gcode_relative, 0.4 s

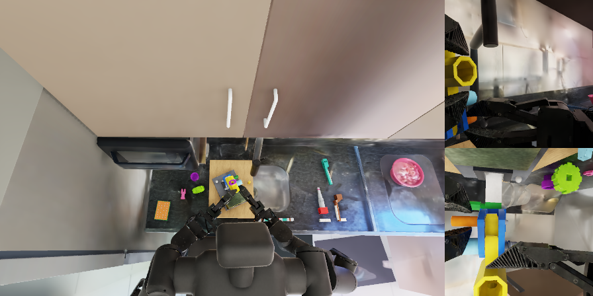R 372 -39 131, 78 62 3, -5 0 100, 21. L 330 -15 213, 70 -72 2, 3 0 -100, 51. Camera 77 58 1347, 39 -1 -92, 0 -100 1

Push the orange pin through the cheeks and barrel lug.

T1 G91 G1 X-25.8 Y-21.4 Z6.2 A-0.4 B0.4 C0.9 S22.1
T2 G91 G1 X-24.3 Y33.3 Z-5.0 A0.0 B1.4 C1.0 S51.3
